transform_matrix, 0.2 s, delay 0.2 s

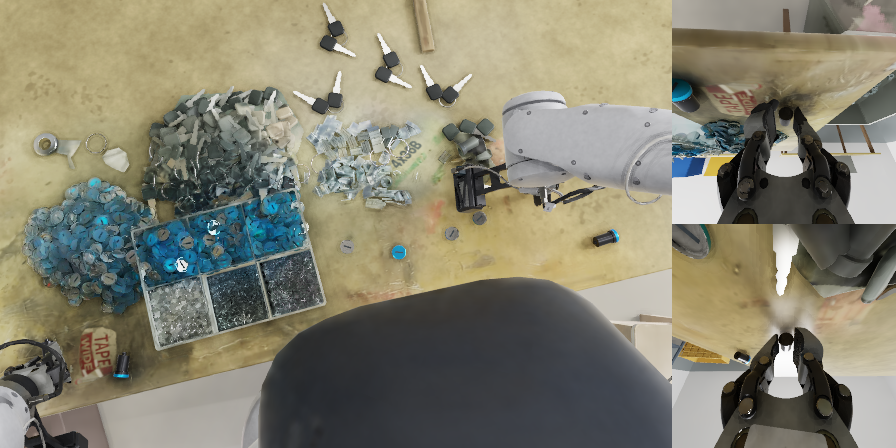R 350 -324 16, -3 -32 -95, 100 -10 0, 19. L 211 460 18, 32 4 -95, -12 99 1, 19. Camera 187 30 920, 17 -3 -99, -18 -98 0
right matrix: 0.092 0.995 -0.034 0.350 0.942 -0.098 -0.321 -0.324 -0.323 -0.002 -0.946 0.016; gripper: 0.019
left matrix: -0.940 -0.115 0.320 0.211 -0.107 0.993 0.044 0.460 -0.323 0.007 -0.946 0.018; gripper: 0.019

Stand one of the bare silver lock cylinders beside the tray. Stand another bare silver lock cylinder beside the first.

right matrix: 0.093 0.995 -0.032 0.348 0.950 -0.099 -0.296 -0.323 -0.298 -0.002 -0.955 0.027; gripper: 0.000
left matrix: -0.946 -0.131 0.297 0.211 -0.126 0.991 0.035 0.451 -0.299 -0.005 -0.954 0.032; gripper: 0.000
